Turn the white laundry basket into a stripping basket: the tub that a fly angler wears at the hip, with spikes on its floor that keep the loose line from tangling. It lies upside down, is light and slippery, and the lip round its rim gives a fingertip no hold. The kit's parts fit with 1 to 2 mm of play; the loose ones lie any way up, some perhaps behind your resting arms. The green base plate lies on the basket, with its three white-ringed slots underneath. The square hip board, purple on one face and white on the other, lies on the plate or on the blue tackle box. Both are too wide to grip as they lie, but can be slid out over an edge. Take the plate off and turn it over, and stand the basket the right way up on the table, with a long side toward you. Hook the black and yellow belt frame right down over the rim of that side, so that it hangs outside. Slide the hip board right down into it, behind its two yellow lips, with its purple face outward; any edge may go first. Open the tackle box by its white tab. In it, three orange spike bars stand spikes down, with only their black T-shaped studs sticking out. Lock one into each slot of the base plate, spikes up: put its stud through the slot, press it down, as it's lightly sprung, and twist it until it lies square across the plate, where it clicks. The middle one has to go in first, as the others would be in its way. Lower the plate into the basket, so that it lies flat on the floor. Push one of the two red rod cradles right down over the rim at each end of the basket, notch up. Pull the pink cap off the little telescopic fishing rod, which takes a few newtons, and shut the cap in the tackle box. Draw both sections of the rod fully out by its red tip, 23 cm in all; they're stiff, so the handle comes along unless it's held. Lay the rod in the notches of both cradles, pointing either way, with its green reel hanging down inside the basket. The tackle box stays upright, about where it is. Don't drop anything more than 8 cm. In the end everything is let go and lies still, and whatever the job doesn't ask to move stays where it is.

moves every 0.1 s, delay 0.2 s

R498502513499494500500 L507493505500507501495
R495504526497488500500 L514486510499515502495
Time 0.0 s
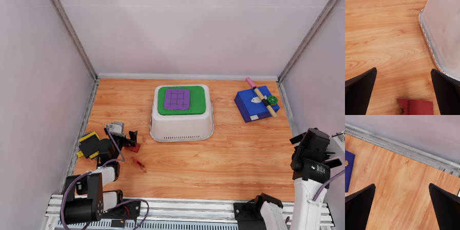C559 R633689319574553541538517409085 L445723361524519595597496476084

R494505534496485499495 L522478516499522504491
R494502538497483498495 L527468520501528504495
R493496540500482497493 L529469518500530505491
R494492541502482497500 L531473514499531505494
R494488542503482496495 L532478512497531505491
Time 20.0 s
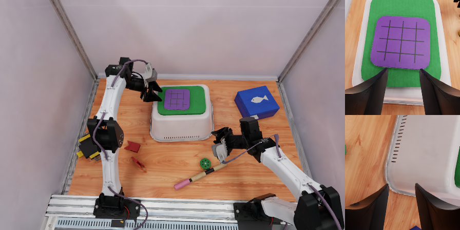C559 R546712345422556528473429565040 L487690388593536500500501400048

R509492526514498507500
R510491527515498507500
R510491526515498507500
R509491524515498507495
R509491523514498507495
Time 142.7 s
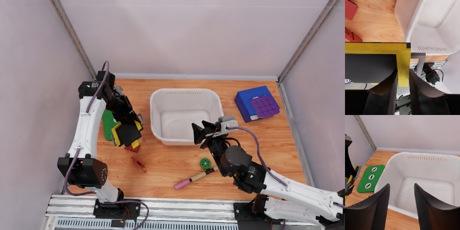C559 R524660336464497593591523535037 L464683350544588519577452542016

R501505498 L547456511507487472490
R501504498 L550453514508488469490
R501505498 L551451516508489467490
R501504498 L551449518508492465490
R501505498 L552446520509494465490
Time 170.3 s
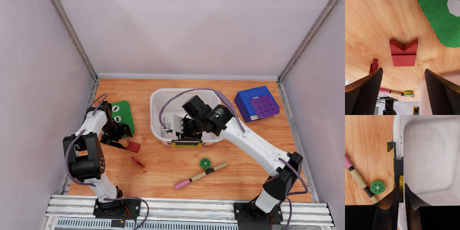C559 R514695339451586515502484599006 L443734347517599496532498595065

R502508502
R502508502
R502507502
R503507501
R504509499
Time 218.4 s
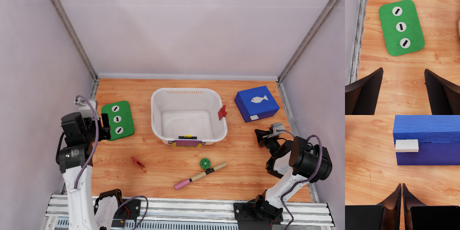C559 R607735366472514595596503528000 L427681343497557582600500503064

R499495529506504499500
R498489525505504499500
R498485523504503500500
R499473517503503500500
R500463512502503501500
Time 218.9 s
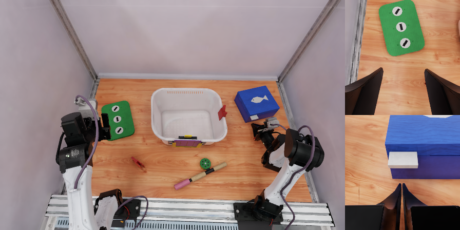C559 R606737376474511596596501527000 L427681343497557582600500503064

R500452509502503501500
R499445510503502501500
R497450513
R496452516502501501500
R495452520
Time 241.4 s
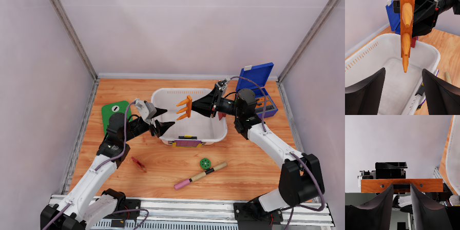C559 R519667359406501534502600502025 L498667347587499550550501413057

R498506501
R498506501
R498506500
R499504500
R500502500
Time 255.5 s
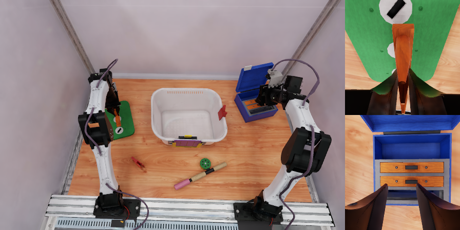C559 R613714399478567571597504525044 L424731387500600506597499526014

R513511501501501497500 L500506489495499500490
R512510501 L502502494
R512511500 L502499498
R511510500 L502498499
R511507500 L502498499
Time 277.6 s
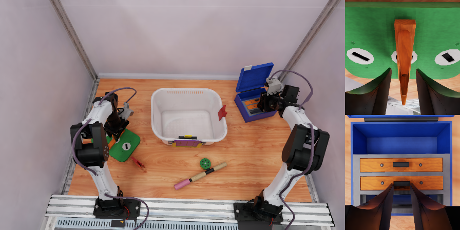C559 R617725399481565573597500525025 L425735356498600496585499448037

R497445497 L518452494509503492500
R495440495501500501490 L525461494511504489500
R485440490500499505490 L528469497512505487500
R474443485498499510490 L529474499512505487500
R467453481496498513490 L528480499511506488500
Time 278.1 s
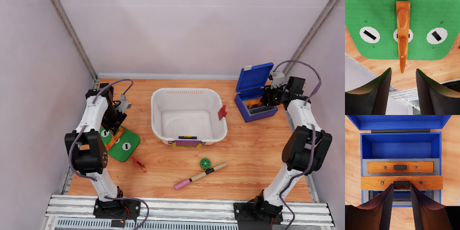C559 R618713400481567572597501525025 L427719356502600503585500448037

R458458478494497517490 L528483500510506488505
R452459477494496520490 L527483501511506488505
R452459477494495520490 L526482504512506489500
R451456476494495521490 L526481505513506489500
R450453475494495521490 L527480506514506488500
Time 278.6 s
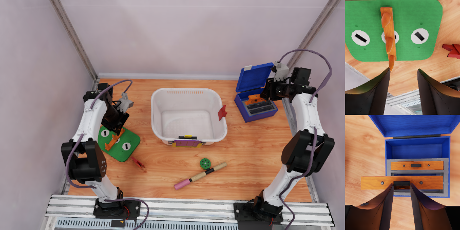C559 R610701397472568568596515524025 L433714354512599510584495446041

R452455475495496520490 L527481506514506488500
R450457473494496521490 L528479506515507488500
R449457471493496522490 L530478506516507487500
R452457473494496521490 L529478507516507488500
R451456472495495522490 L530478507516507487500
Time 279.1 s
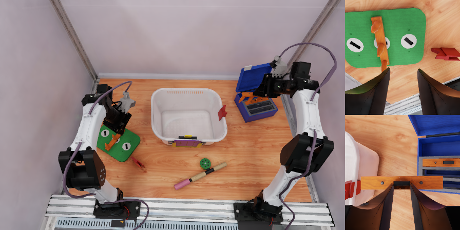C559 R597691392457566562590536524025 L439710352521596517582493443042

R451456471494495522490 L530477508516507487500
R453458472495495521490 L529479507515506487500
R451458471495495521490 L529478507515506487505
R450458470495495522490 L530477507515506486505
R454461471495495521490 L528478507515506487500
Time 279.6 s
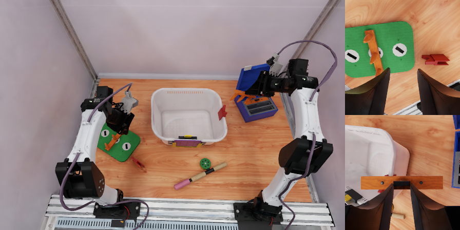C559 R584682386442560556580556522025 L445706352531591526578491438042

R452465469493495522490 L529477507515506487500
R451471470492495523490 L530476507515506487500
R456477474493495521490 L528477507515506488500
R459477477495495519490 L530475506516506486500
R464476480497496518490 L532473506517507485500
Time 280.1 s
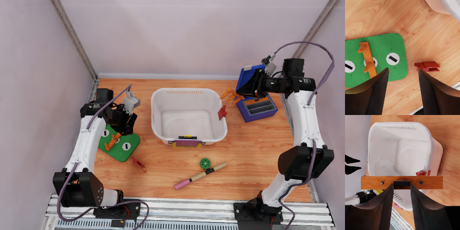C559 R569673379430550550566573519025 L451702351540585533575490435046

R460476478497496519490 L535470505518508484500
R455476475496495521490 L538467506519508483500
R450476473496494523490 L537467506519508483506
R448476474497494524490 L536468506519508483506
R455478477498495521490 L531470506517507485500
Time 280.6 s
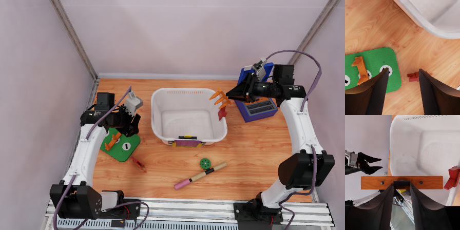C559 R556670373420540545550586512025 L459697350551576541572489431047

R455479479498495521490 L530470506517507486500
R455480480498495521490 L530470506517507486500
R457483479498496521490 L529471505516508487500
R456486478498496521490 L528470504516508487500
R456487479499496521490 L527469504516508487500
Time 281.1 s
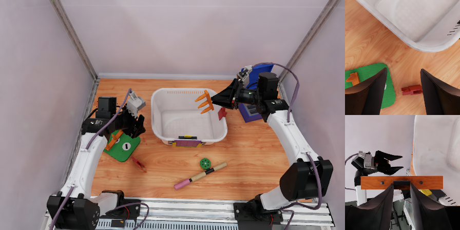C559 R539669367412525540529595505025 L467693350560564547568489428051

R459487482500498520490 L526470503516507487500
R463487484501499518490 L529468501517508487500
R467488487501500517490 L531465501518508486500
R479488492502501513490 L534462501520509484505
R488491496502501509490 L535460501521509483505
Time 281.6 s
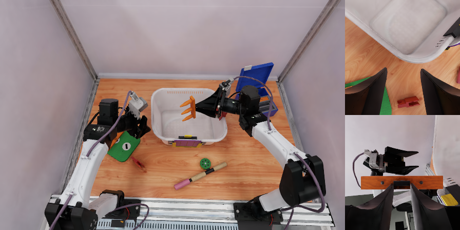C559 R523671360406509534510600499025 L473689349568554550565489425051

R496495500502502506490 L535459500521509483500
R498500500501502503490 L536456500522509483500
R498504499 L535455500522509483500
R498505499 L534455499522509483500
R498506498 L532456498522508483500
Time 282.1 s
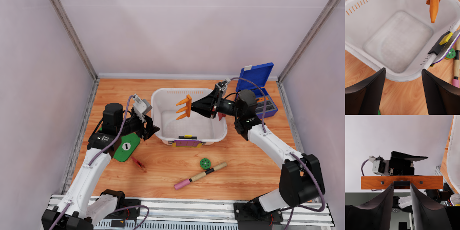C559 R519667359406501534501600501025 L483683348577537553559491420055

R498506498 L528457498521508484500
R498506498 L523459497519507487500
R498506498 L519460498518505488500
R498506498 L517463497517505490500
R498505498 L515468496515505491500
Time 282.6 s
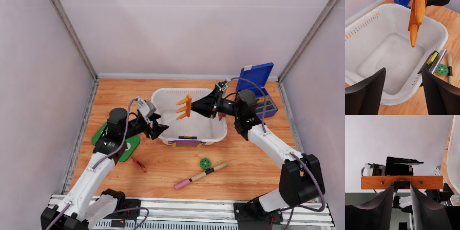C559 R519667359406501534501600501025 L492677348583519552554493416055

R498502498 L512470497514503491500
R498499499 L511471498514503492500
L511473497514503492500
L510473498513503493500
L507475498512502494500
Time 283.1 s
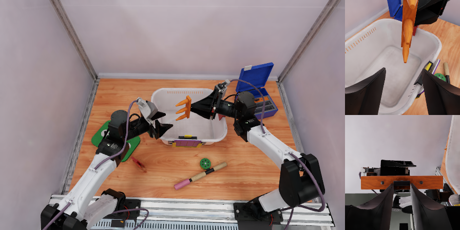C559 R519668358406500535500600501025 L496674348586510550550496414055

L505478498510501495500
L504481498509501496500
L504483498508501496500
L503483498508501496500
L503483498508501496500
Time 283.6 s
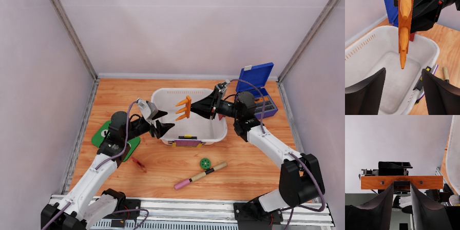C559 R519668358406500535500600501025 L498671347587505549549497413055

L503483498508502497500
L503483498508502497500
L503483498508502497500
L503483498508501497500
L503483498508501497500
L503483499508501497500
L503483498508501497500
L503483498508501497500
L503483498508502497500
L503483498508502497500
L503483498508502497500
L503483498508501497500
L503483498508501497500
L503483498508501497500
L503483498508501497500
L503483498508502497500
L503483498508502497500
L503483498508502497500
L503483498508501497500
L508484502508501497500
L513484506509501496500
L518484509509502496500
L520484512509502496500
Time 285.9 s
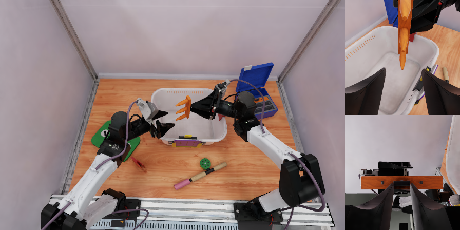C559 R519668358406500535500600501025 L498671347587505549549497413056

L519480512510501495500
L520474512511501495500
L519468512512501494500
L520465513513501493500
L517465511513500493500
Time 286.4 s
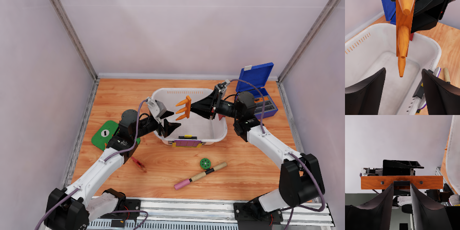C559 R519668358406500535500600501025 L505677351588508547548495412056

L515467509512500494500
L513466507512500494500
L513465508512501494500
L510466506512501494500
L511468505511501494500
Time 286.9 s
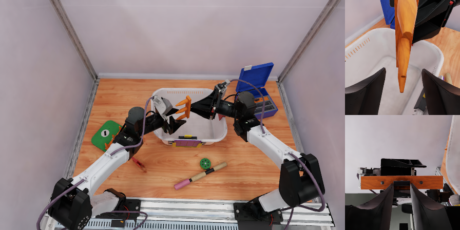C559 R519668358406500535500600501025 L510676354588506548548496412056

L511468505511501494500
L511467504511501494500
L511467505511501494495
L511467505511501494495
L510467504511501494495
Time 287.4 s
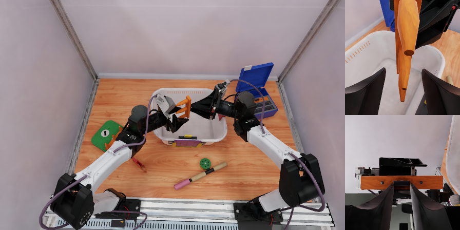C559 R519668358406500535500600501025 L512676355588506548548497412055

L509468503510501494500
L506468502510501494500
L506468501510501494500
L505468501510501494500
L505468501510501494500
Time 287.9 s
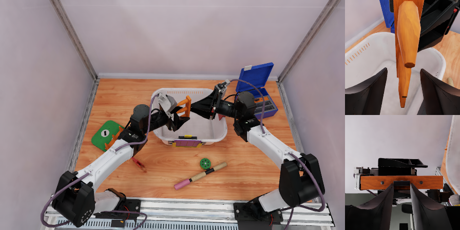C559 R519668358406500535500600501025 L513676356588506548548497412051

L506468501510501494500
L506469501510501494500
L505469501510501494500
L506469501510501494500
L505469501510501494500
L505469501510501494500
L506469501510502494500
L506469501510502494500
L506469501510502494500
L505468501510501494500
L505468501511501494500
L504470501510501495500
L504476499508501496500
L504478499508501496500
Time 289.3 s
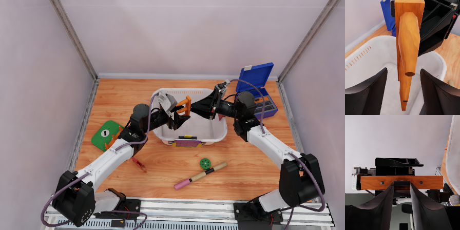C559 R519668358406500535500600501025 L514674357588503548548498412051

L503478499507501496500
L503479499507501496500
L503479499507501496500
L503479499507501496500
L503479499507501496500
L503479499507501496500
L503480499507501497500
L502484500505500497500
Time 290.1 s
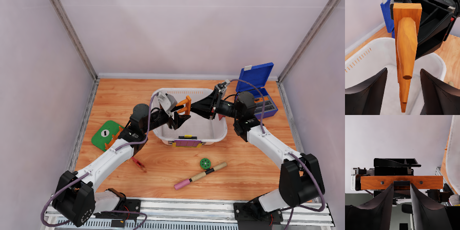C559 R519668358406500535500600501025 L514673357588502548548499412051

L501490500504500498500
L500496499
L499498499
hold
hold
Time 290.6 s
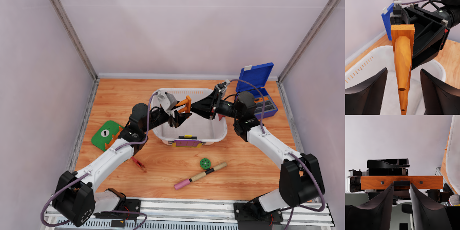C559 R519668358406500535500600501025 L515668357588497547547502412051

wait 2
L499499499
L500496499
L500494499
L500491499
L500489499
L500490498
L500494498
L500498497
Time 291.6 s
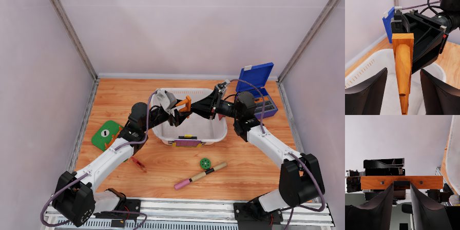C559 R519668358406500535500600501025 L515665357588495547547503412051

L500499497
L500500497
L499499498
L499499498
L499499498
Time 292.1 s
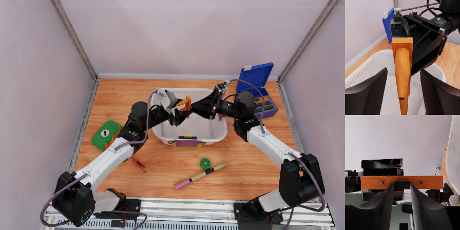C559 R519668358406500535500600501025 L515665357588495547547503412051

L499498498
L499498498
L499498498
L499498498
L499498498
L499498498
L499499498
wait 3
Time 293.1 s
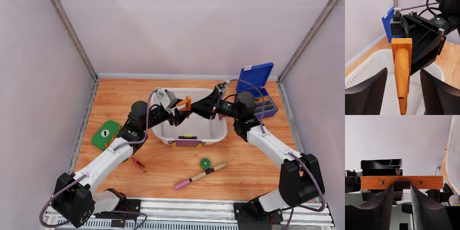C559 R519668358406500535500600501025 L515664357588496547547502412051

hold
L500503500499500501500
L500506500
L500506500
L500508500499500501500
L500511499498500502500
L500511499
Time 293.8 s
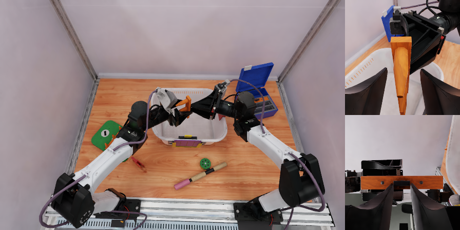C559 R519668358406500535500600501025 L515665357588497547547502412050

L500511499
L499510500
L499509500
L499508500
L499508500
L499508500
L499508500
L499508500
L499508500
L499508500
L499507500
L499507500
L499504501
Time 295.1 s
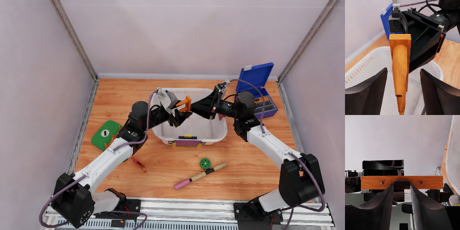C559 R519668358406500535500600501025 L515666356588499547547501412050

L499503501
L499502501
L500502501
L499502501
L499502501
L500502501
L499502501
L500502501
L499502501
L499502501
L499502501
L500502501
L500503501500500500460
L499502501500500500460
L499502501500500500462
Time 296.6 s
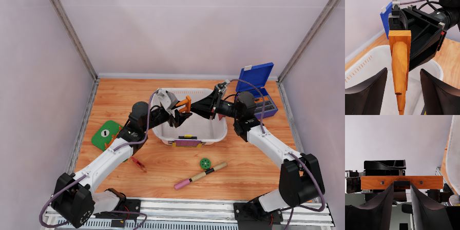C559 R519668358406500535500600501025 L515667356588499547547501412045

L501502499500501500480
L501502499500501500480
L501502499500501500480
L500502499
L500502499
R500500500500500500520 L501502499
R500500500500500500520 L501502499
R500500500500500500519 L500502499
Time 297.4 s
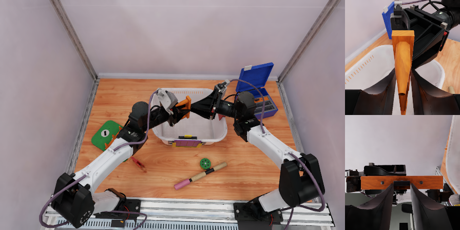C559 R519668358406500535500600501025 L515667357588499548548501412021

hold
hold
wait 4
R510501506 L491499494
R520501512 L480499488499500500490
R533505518501500496500 L475500487496498501490
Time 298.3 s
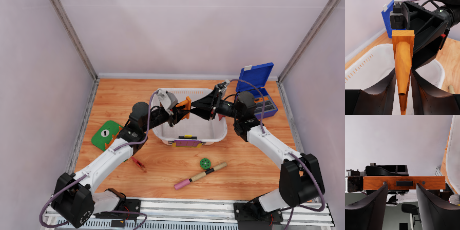C559 R519668358406500535500600501044 L515668356588500548548501412021

R541509522503501492500 L473499490493495502490
R531509515503500492500 L482501495493496502490
R529515511503499488500 L482512497486494505490
R529522510503498484500 L479517499482491507490
R528523510502498485500 L479515500482490506490
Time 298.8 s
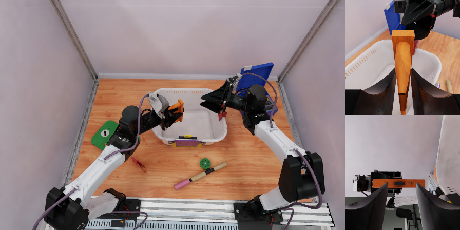C559 R531668366408503539506600505044 L507666352587501550550500413021

R534527513503500483500 L475507500483488506490
R535531511503500481500 L472503501483486505490
R530529508502499483500 L474503502484487505490
R532528508502499483500 L473506501483486505490
R535530509502500482500 L472510500481486506490
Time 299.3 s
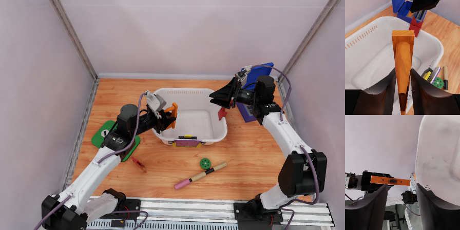C559 R542672373411518542525596512044 L500673351581519555558489419021

R532528508502500484500 L474509500483487505490
R534529509503501483500 L472509500482486505490
R537530510503501482500 L472511499482486506490
R534526509502501483500 L474509499484487505490
R535526510503501482500 L473511499483487506490
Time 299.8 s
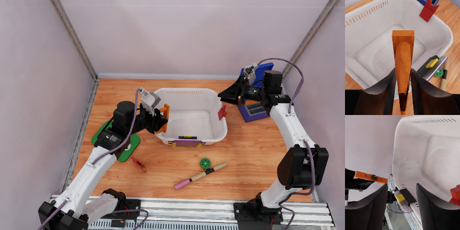C559 R553679378417532545543588518044 L492677350572536560568481430021

R537528510503502482500 L472515500481486507490
R534525508503502484500 L475514500483487506490
R536526510503502483500 L474517501482486506490
R538527512504502482500 L472520499480486507490
R535523511503501484500 L474516500482487506490
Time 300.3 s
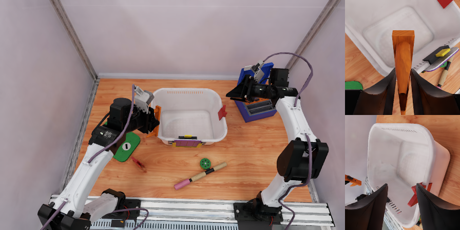C559 R565686384426545550561576522044 L483681349561551560578475442021

R537524512504502483500 L473517501482486507490
R539525512504502482500 L473519499481486507490
R535522511503502484500 L475517499483487506490
R537522513504502484500 L473519499482486507490
R539523514504502483500 L472520498482486507490
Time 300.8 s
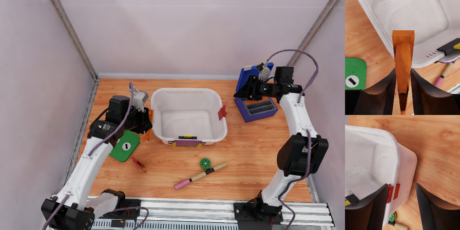C559 R578693390438556556576559525044 L475688349549567556586472457021

R536521512504502484500 L475517498483487507490
R538522514505502483500 L473519498483486507490
R540522515506503482500 L472521497482486508490
R537518515506502484500 L474518498484487507490
R539518519507502483500 L472520498482486507490
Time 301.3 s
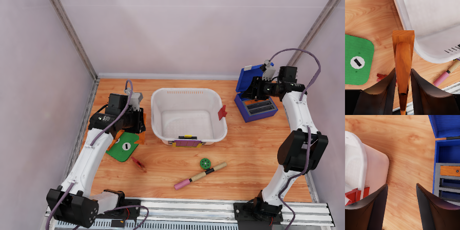C559 R590700395452564560587542526044 L466695348537580548593473473021

R542519521508503482500 L472521498481486508490
R538516520508503484500 L474518498483487507490
R541516521509503483500 L473521497482486508490
R542518522509503482500 L471523495481486508490
R538518519508502484500 L474520496484487508490
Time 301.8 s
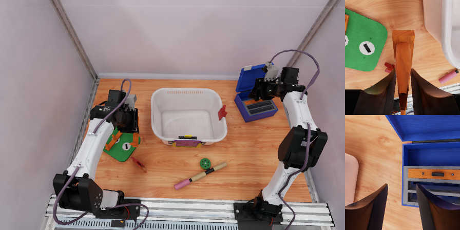C559 R602706401466568565594522526044 L458703349525590536597477490021

R531524515505502487500 L471524496481486509490
R526528510504502489500 L468527495479485510490
R518532506502502493500 L464532495477483510490
R513536502501501496500 L462535494476482511490
R509530500 L472524492481486509490
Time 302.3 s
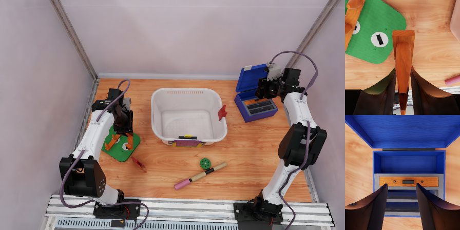C559 R612711407479566572597503525044 L449713349513597520599485506021

R507521499 L480520493486490508490
R507513499 L486517494490492506490
R506509499 L489513495492494505490
R506510497 L490518495493494504490
R505511496 L492520494494495503490
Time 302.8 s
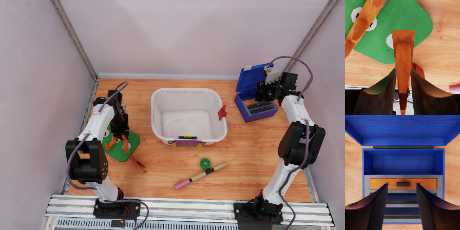C559 R614717408481566573597499526044 L442723349505600505598494519021

R505512496 L493521493494496503490
R505512496 L494518493494496503490
R505512495 L494517494494496503490
R505512495 L494515494495496503490
R505512495 L494516493494496503490
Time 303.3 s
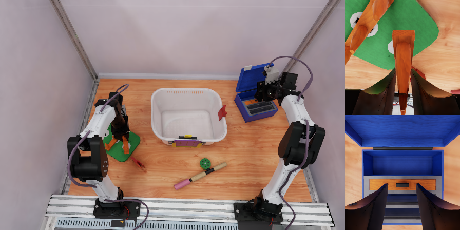C559 R614716408481566573597499526044 L441728349504600504598495520022

R504512495 L494516492494496503490
R505512495 L494516493494496502490
R503511496 L495514492494497502490
R503508497 L495511492494497502490
R502508497 L495509492494497502490
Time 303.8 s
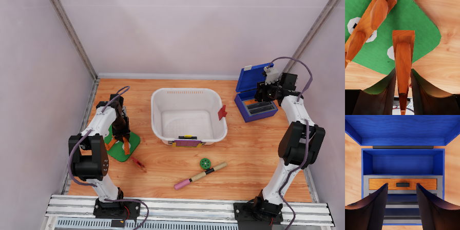C559 R614717408481566573597499526044 L441731350504600505598495520022

R502508497 L494508491494496503490
R502508497 L495507491494497503490
R503508497 L495507490493497502490
R502508497 L495506490493497502490
R502506498 L495506491493497502490
